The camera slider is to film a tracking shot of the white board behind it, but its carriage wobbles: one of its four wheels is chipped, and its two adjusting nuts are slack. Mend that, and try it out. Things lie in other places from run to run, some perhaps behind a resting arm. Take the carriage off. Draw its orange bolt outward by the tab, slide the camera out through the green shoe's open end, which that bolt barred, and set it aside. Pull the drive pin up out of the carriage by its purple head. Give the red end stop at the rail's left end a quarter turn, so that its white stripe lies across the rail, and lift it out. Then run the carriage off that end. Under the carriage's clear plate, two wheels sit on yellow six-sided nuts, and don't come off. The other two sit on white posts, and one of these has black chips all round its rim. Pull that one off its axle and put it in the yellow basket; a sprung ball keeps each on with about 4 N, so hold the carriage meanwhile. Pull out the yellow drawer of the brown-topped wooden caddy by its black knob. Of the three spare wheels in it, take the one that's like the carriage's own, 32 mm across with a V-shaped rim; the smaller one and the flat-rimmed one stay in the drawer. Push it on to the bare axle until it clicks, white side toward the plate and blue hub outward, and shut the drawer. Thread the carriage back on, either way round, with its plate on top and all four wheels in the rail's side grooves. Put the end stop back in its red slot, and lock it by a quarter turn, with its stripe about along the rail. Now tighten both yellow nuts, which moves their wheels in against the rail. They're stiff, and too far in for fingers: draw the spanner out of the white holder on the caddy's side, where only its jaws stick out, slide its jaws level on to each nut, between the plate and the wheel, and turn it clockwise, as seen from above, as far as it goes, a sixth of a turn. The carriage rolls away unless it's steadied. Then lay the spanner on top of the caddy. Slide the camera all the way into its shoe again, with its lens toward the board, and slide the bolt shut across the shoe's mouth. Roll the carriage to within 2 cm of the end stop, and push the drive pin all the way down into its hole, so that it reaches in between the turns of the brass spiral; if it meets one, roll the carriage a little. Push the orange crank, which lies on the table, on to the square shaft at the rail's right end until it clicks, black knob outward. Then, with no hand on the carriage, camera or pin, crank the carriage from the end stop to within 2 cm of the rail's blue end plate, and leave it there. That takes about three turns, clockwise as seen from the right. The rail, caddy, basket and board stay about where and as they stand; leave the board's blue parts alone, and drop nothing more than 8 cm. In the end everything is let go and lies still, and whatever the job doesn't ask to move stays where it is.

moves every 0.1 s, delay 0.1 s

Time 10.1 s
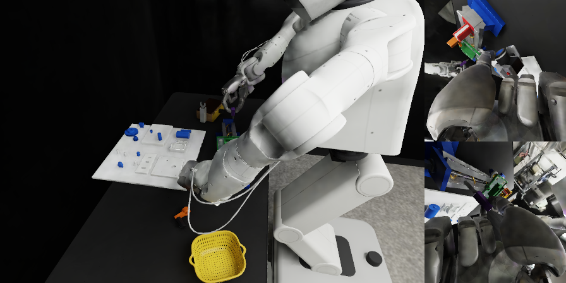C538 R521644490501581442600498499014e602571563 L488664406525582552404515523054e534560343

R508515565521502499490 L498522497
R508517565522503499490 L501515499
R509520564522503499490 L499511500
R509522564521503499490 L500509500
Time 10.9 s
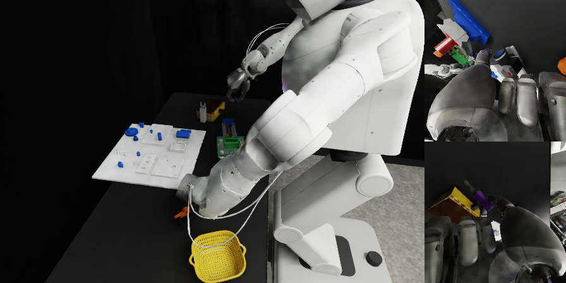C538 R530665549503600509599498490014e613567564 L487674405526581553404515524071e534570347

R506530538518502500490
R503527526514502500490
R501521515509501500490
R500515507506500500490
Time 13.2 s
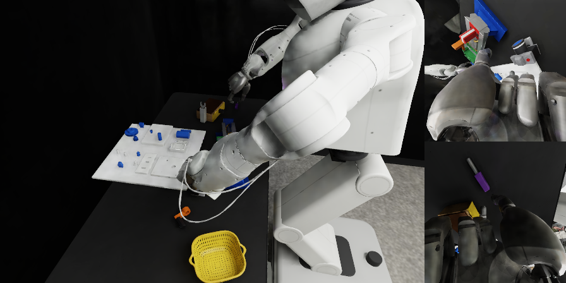C538 R530668553497598520596498526030e610567564 L495657409536588531408527530069e535555340

R489487465496467495508 L547473521475515510485
R487490464500467494505 L548483519478514516489
R485495468504468493500 L538494511485510514500
R484499472507470493500 L528502505491507512500
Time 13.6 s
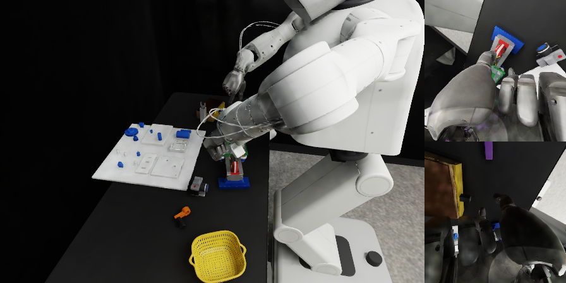C538 R526664540497599516575491565037e602568563 L513649416523597497410523538051e535546340

R485505482507477495500e456494491 L515503502496503506500
R485509491506483496500e455487489 L504501502
R489503497503492498500
R497500498
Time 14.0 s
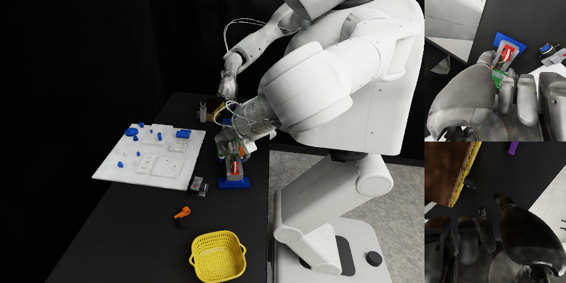C538 R519666534498597525551480584037e585566560 L518650417515598490411518541051e533546341

hold
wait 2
R499503502499499499500 L500503500
R497505504498499497500 L499506500
R495505504498499497500 L500508500500501500495
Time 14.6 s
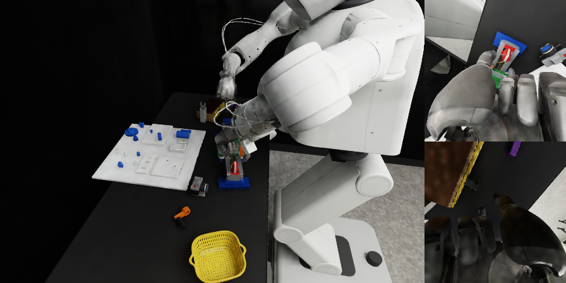C538 R520667534500597523550480584037e582565559 L518651417515598490410518541051e533547341

R494505504498499497500 L501508500500501500495
R495505503497499496500e471487485 L501508500
R494505503497499497500 L500508500
R488512508503500503494 L500512500500501500500
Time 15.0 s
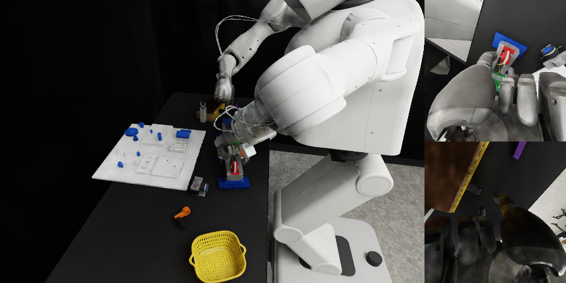C538 R517670536506598518548481586037e571561553 L518654417515598490411518541046e532549343

R485519514508501508494 L500516501
R489517510505501505500e484504487 L501510501500501500460
R493514505e482505485 L502502500500501500460
R494506502500499500468 L501500500500501500486
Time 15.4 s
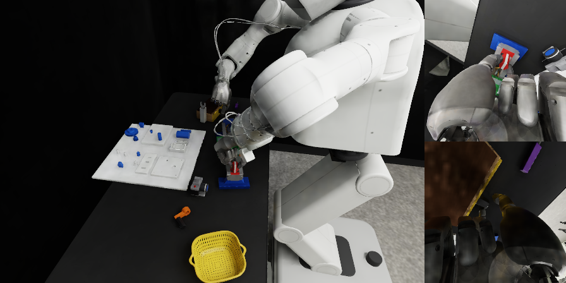C538 R512677541499597525550479584033e565562549 L518659417515598490411518542018e531551345

R499502500500500500468 L500500500500500500486
R500500500500500500488 L500500500500500500486
R500500501500500500488
R500500500500500500488
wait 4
L500500500500511501490
L499500501499522501490
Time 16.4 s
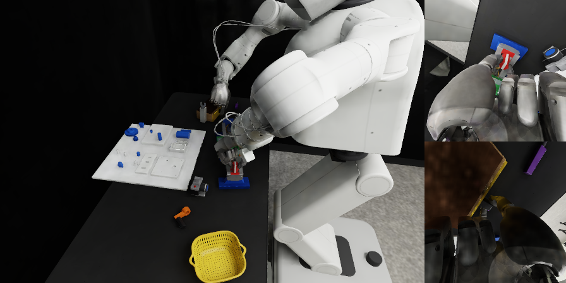C538 R512677541499597525550479584015e563563547 L518659417513599489414517549018e530550345

L498499500499530501490
L499499500500536501490
L499499500500537501490
L499499500500537501490
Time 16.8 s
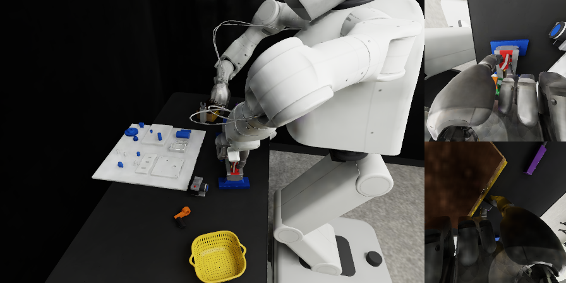C538 R512677541499597525550479584015e563563547 L518658417506599484444517581018e528546348

L499500500500537500490
L499500501500537500490
L499500501500535500490
L499500501500533500490
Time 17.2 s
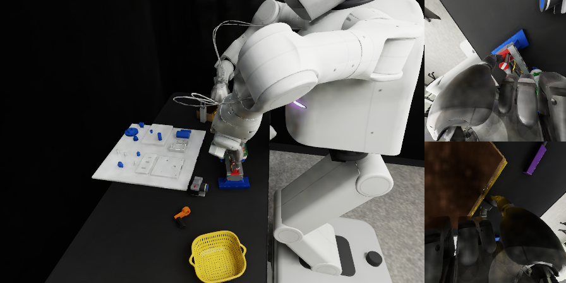C538 R512677541499597525550479584015e563563547 L518658417496599484496516599018e524543356

L500498501500525501490
L500497501500518501490e491485526
L500498500500513500490e491484529
L498498502500510500490
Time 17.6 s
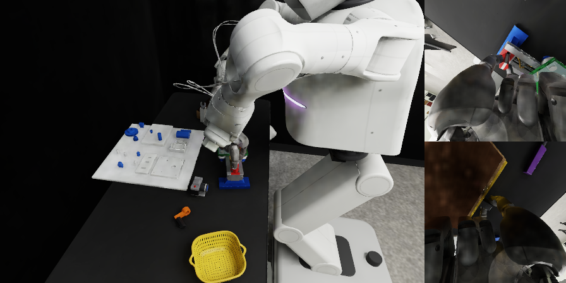C538 R512677541499597525550479584015e563563547 L518658417490599486531516594018e520540365

L499499502500508500490
L500500501500508500490e496491521
L500500500500508500490e495489526
L499499502500509501490
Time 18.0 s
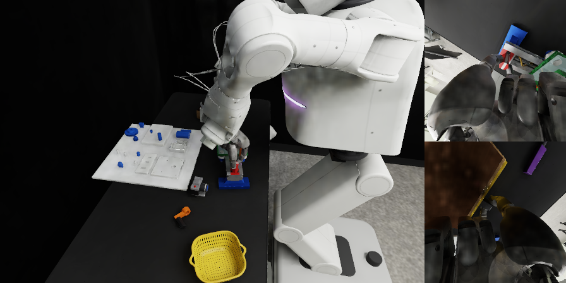C538 R512677541499597525550479584015e563563547 L518658417488598487544517588018e519536372

L499499501500499500490
L500499501501489500490
L500496500501492500490e500490508
L499493500e500486514
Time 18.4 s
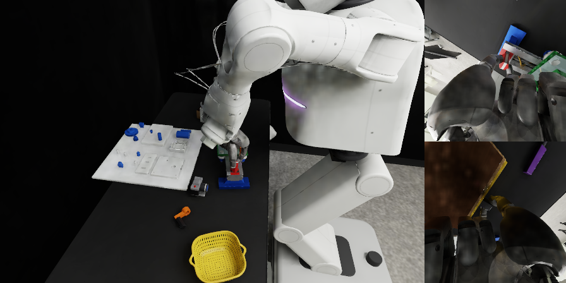C538 R512677541499597525550479584015e563563547 L518657417489599487538516591018e518534375

L499495502
hold
hold
hold
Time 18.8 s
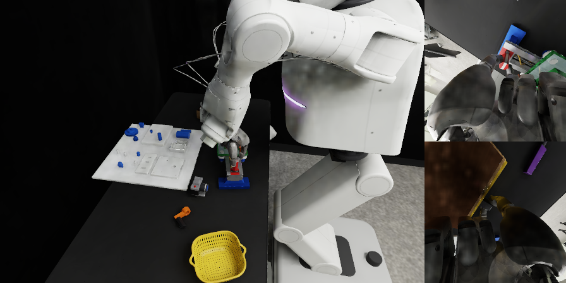C538 R512677541499597525550479584015e564562548 L518656417489599487539516591018e519531377

hold
R510500495 L500493500500501501490
R520500490 L501486501499503501490
R524500489 L485488509499489502490
R524500489e502485503 L471493517500475504490
R524499489e500485500 L460511524501469503490e495516508
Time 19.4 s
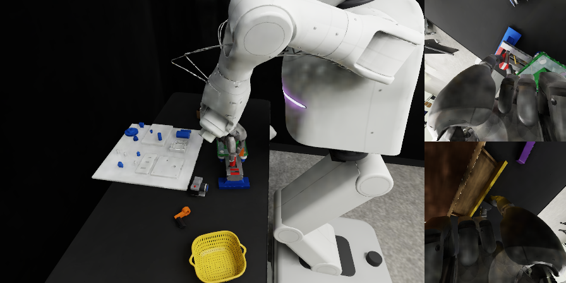C538 R520677537499597525550479584015e566559550 L514652420488598485528518594018e519530378

R523499488 L452528529501466501490e491534517
R519500491 L460536526500470499490
R515500493 L468538521500473498490
R508500496500500500522 L480532514500480498490
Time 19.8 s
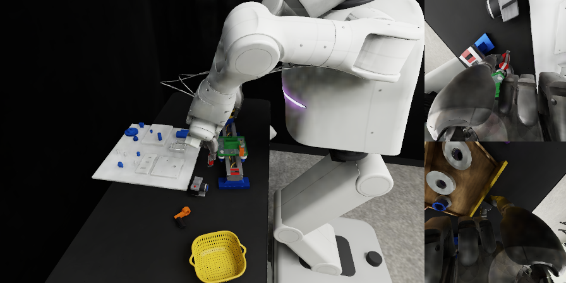C538 R529677532499597525550479584015e567555551 L494663432495598482480517597018e517542383

R502500499500500500522e492495494 L490526508500487498490
R500500500500500500514e490495492 L494518505500491498490
L498512502500494498490
L500506500500498499526
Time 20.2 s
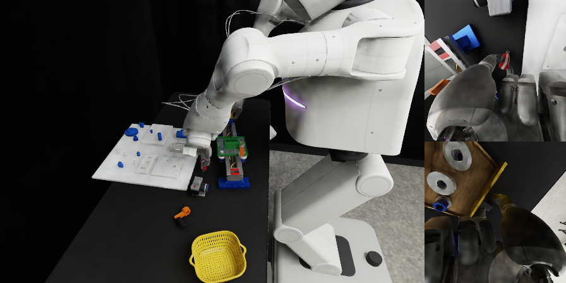C538 R530677532499597526550478584031e566553550 L489672435501598482462517591018e516553386

L501502500500500500526
L500500500500500500518
hold
hold
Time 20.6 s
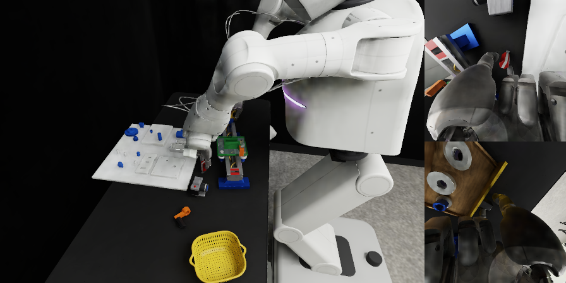C538 R530677532499597526550478584031e566552550 L489673435501598482461517590037e517554386

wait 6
R501488499 L501486501502498499500
R503476499 L502473502504497498500
R500476502495513500500 L506459513510489493500
R497480504490526501500 L514450524517483488500
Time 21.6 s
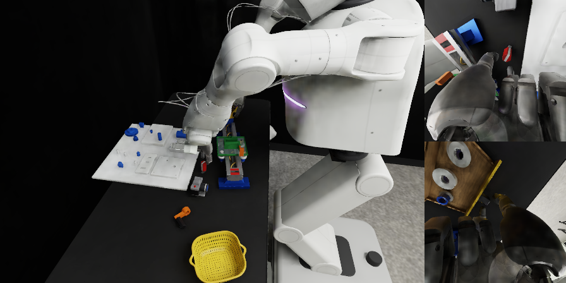C538 R531671531500597524554480582031e569548552 L491665437507599488457514589037e517549382

R496486507489531502500 L515448531520482487500
R495489509489534503500 L515449536520481486500
R495491510490535502500 L511450538521480484505
R494492511491535501500e527504511 L508450539522479483505
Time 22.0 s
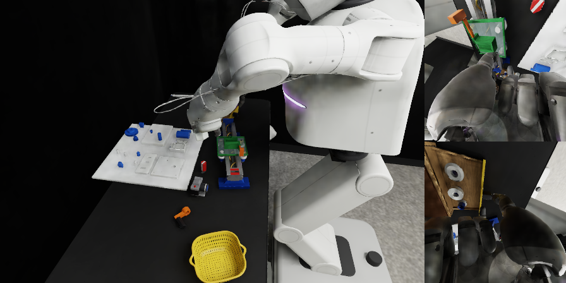C538 R529665534504600506587494550031e582548559 L498643452527594522435501576038e519543369

R493494511493535501500 L506454537521481484500
R494496510494535501500 L505458534520483485500
R494497510495536501505 L505468526514489490500
R494498510496536501505 L506478518507495494500
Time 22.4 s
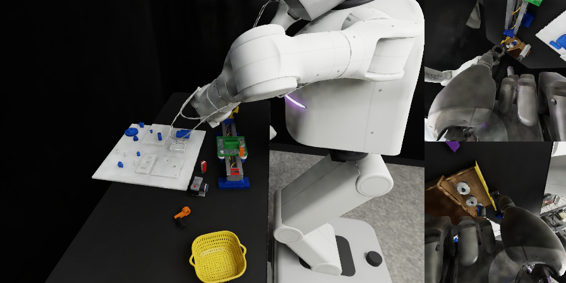C538 R526662539502600494600498497033e593550562 L501623468536574557417498556041e521545363

R494499510497536500500 L503488509503497497500
R494500510498536499500 L500498502
R494502509499535498500
R494503509499535498500
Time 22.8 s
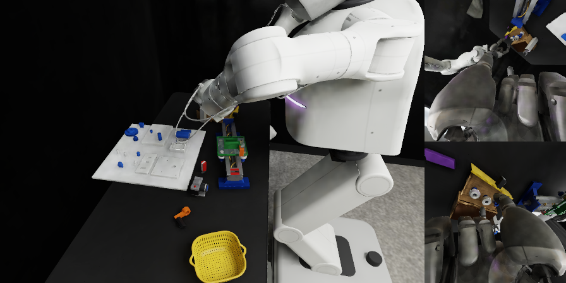C538 R522662544497599490583497444035e595553563 L502619471537570561415499552041e521546362

R495504508500535498500
R495506507501535497500
R491504511504536497500e418471451
R492507510504538497500e435488453
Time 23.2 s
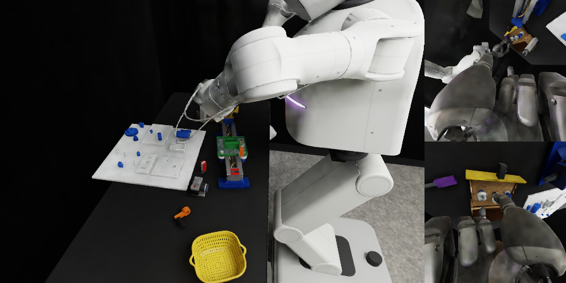C538 R520665548496600492538494408035e573547553 L502619471537570561415499552041e521546362

R495510505503531497500e454500462
R496511501502523497500e469506472
R498507500501510499500
hold
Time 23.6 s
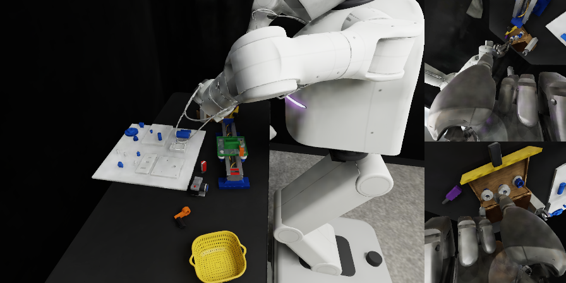C538 R519668549497600496504496400035e557546541 L502619471537570561415499552041e521546362

hold
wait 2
R500506499503500503500
R501512498505501506500
R501513498503501504500
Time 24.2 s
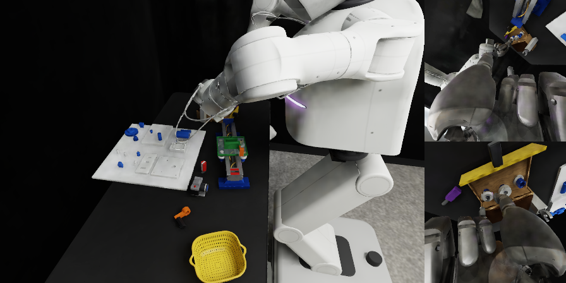C538 R519671549492600500504500400035e555548539 L502619471537570561415499552041e521546362

R500512499e489508487
R499511500e487506485
R498510500
R500506500500500500463
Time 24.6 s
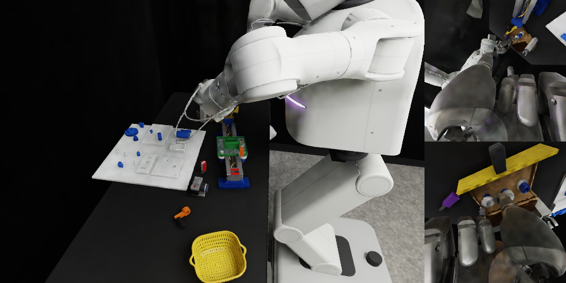C538 R519675549491600501503501400036e552552536 L502619471537570561415499552041e521546362

R500500500500500500463
R500500500500500500477
R500503500500500500477
R501500499500500500477
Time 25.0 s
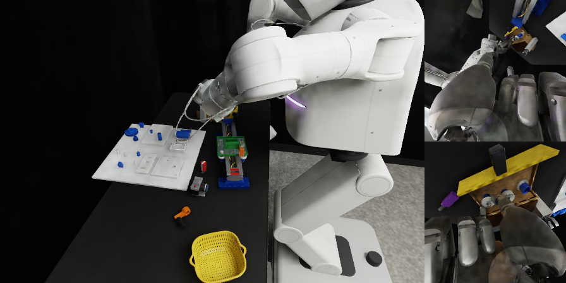C538 R518675549490600502503502400026e552552536 L502619471537570561415499552041e521546362

hold
hold
hold
R500500500500500500516
R500500500500500500516
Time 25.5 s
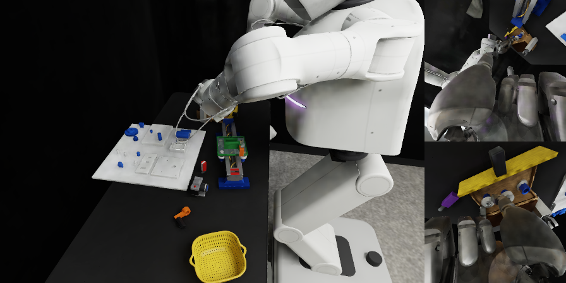C538 R518675549490600502503502400026e552552536 L502619471537570561415499552041e521546362

R500500500500500500513
Re496498495
Re496498495
hold
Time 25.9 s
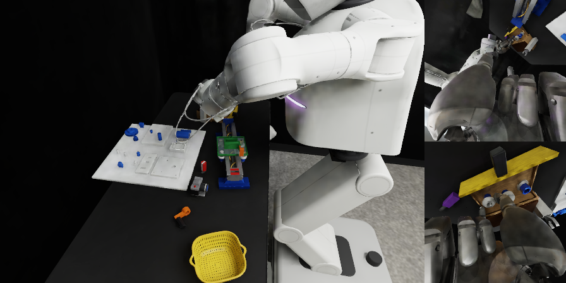C538 R518675549490600502503502400037e552552535 L502619471537570561415499552041e521546362

hold
hold
hold
hold
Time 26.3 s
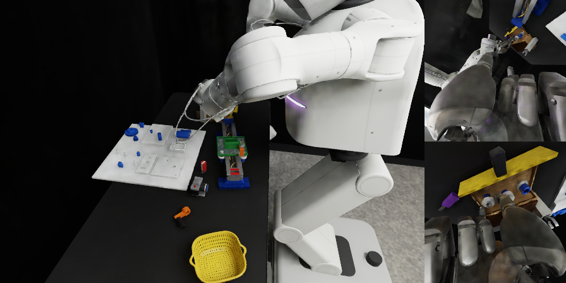C538 R519675549491600502503502400037e552552535 L502619471537570561415499552041e521546362

hold
hold
R500500500500500500496
hold
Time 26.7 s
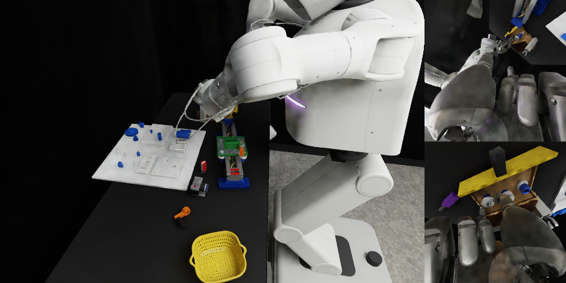C538 R518675549491600502503502400037e551552535 L502619471537570561415499552041e521546362

hold
hold
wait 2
R500502500502500499500
R500504500504499499500
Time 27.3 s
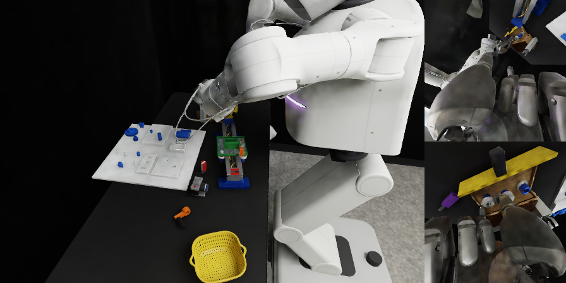C538 R518675549491600502503502400035e551552534 L502619471537570561415499552041e521546362

R501503500
Re496500493
R500501500500500500466e494499491
R500501500500500499466
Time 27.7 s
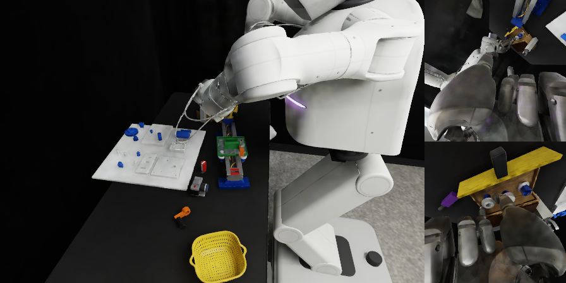C538 R518676549491599505503506400029e549553531 L502619471537570561415499552041e521546362

R501501499500500499475
R501501499500500500475
R501501499500500500475
hold
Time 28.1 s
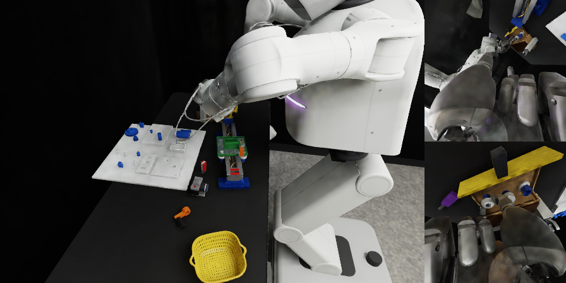C538 R518676549491599506503506400029e548552530 L502619471537570561415499552041e521546362

hold
R502492499
R502484499
R500481500
R501482500e496480488
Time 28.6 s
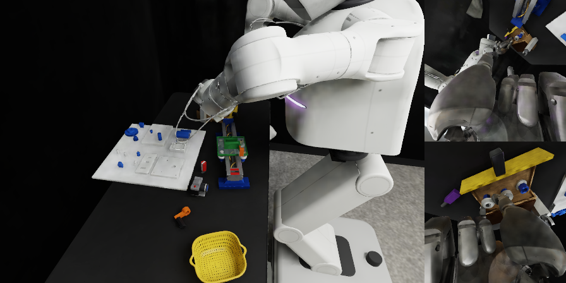C538 R519671549491600505504505400029e549549530 L502619471537570561415499552041e521546362

R500490501e495488488
R498497500
hold
hold
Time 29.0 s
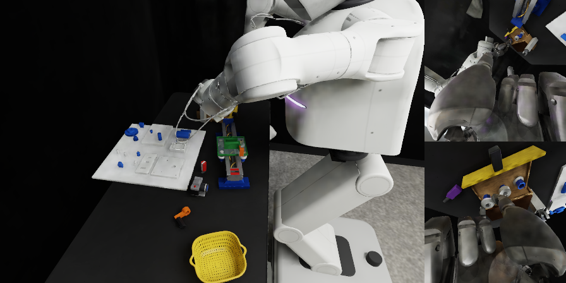C538 R519668549491599505504505400029e549544529 L502619471537570561415499552041e521546362

R499491496488500496490
R499483491477499493490
R496478484470500493490
R496476476465501492490e525476521
R495475472464502494490e524486521
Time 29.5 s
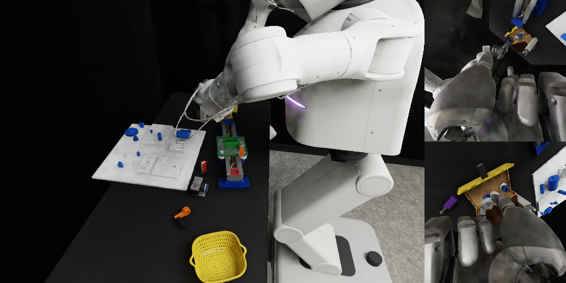C538 R519661542502595467503467406029e557535536 L502619471537570561415499552041e521546362

R495476469463504496490
R495477466463506497490
R494478464463506499490
R495479462463508501490
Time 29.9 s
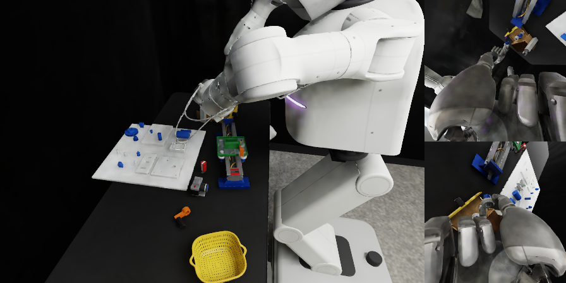C538 R516650526503556417494417444029e567536547 L502619471537570561415499552041e521546362

R495479460464510502490
R495479459465512505490
R494479458465513506490
R494479456466514508490
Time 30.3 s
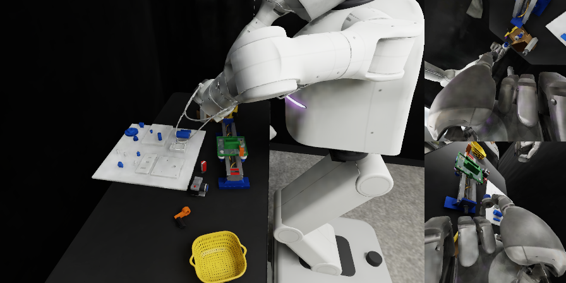C538 R513640507485503401496400497028e573547554 L502619471537570561415499552041e521546362

R494481454468516510490
R494482455470518511490
R493483456472518513490
R493489466479514511490
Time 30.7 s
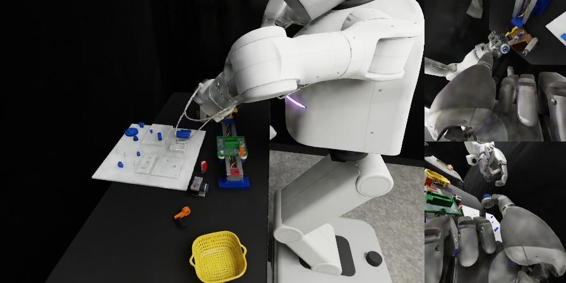C538 R509631487465455418521411540028e573561555 L502619471537570561415499552041e521546362

R495494474485511508490
R497497487492506505490e501520497
R500501497e506508502
R500502501
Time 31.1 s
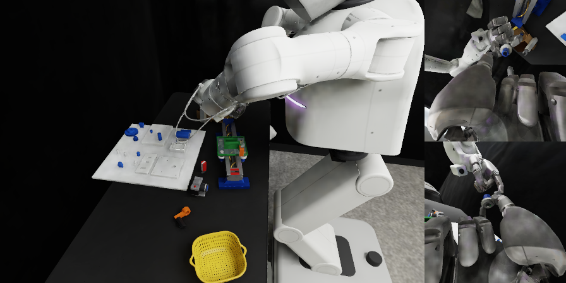C538 R508629481462441429532419550028e571570552 L502619471537570561415499552041e521546363

hold
hold
L504507507498499503494
L507514514496497506494
L508514514497498504494
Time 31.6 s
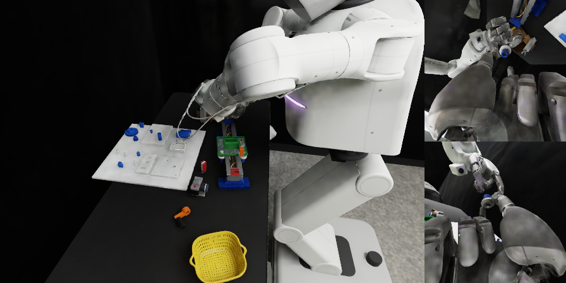C538 R508629481461441429532419550028e572571552 L503621473533572561414497551040e520546364

L507512511498499502500
L505510507
L503507505
L501503502500500500468
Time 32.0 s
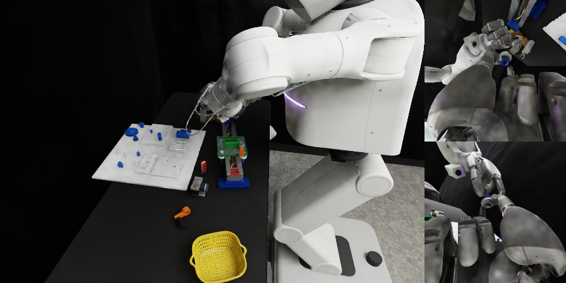C538 R508629481461441429532419550028e572571552 L505626477530575559413496549034e519548369

L501501501500500500468
L500500500500500500488
L500500500500500500488
L500500500500500500488
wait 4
R500499500500500500521
R500499500500500500521
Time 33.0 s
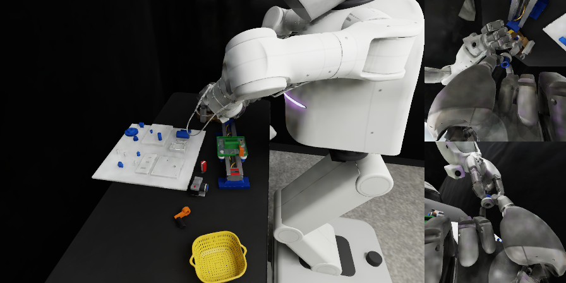C538 R508629481461441429532419549027e572571552 L506626478530575559413496549016e518548370

R500500500500500500515
hold
hold
hold
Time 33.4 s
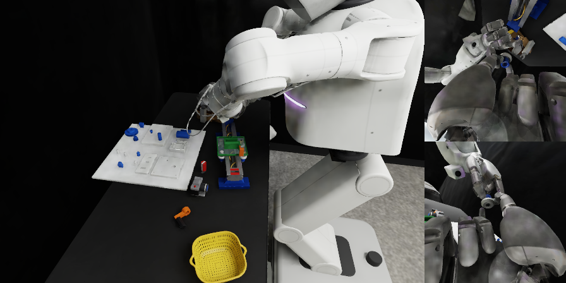C538 R508629481462441429532419550042e572571552 L506626478530575559413496549016e518549370

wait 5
R505507509
R509514517
R502514524500500499506 L511515499498508505490
R494510529500500499506e512507505 L522529498495515510490
R490505525e511506505 L532535498493523515490
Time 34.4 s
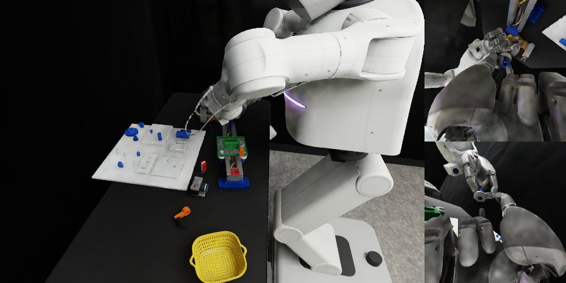C538 R509634489462442429531419550046e573572553 L509631477530578555418493556016e518549373

R489502519 L537538498492530519490
R492500509 L535535498491533519490
R498500502 L533532499491533519490
L531532499492532520490
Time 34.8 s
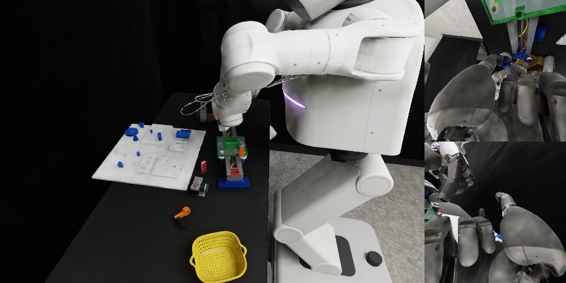C538 R506635496461442429531419549047e576574554 L525649476524593527461484590015e517549388

L530531499493533520490
L527534499493533520490
L525536499494532520490
Re506503503 L521538499495529518490e508522526
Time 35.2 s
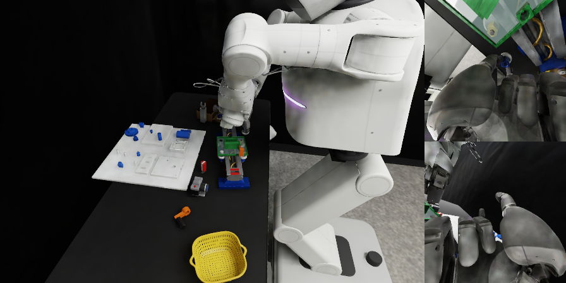C538 R506635496461442429531419549047e576574554 L535662475505599512507488599015e518550404

Re507503503 L516539500496526516490e509530517
L510530499498516510490
L506519500499509505490
L502513501499505503490
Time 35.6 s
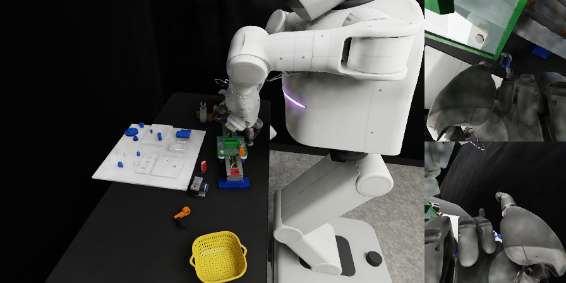C538 R506635496461442429531419550047e577574554 L541676474488599508539498592015e521559412

L503510501500504502490e500518489
L502506500500502501525e499515486
L499503497499499500525
L500500500500500500517
